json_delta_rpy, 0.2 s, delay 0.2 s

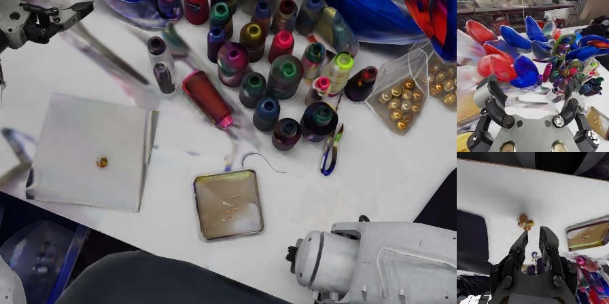R 235 -141 50, 0 1 -100, -10 100 1, 22. L 462 336 321, 93 -28 -25, -28 -96 3, 120. Camera 199 -6 1025, 16 6 -98, 34 -94 0

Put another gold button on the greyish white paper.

{"right": {"position": {"x": -0.4, "y": -0.6, "z": -0.4}, "rotation": {"roll": 0.0, "pitch": 0.1, "yaw": 0.3}}}
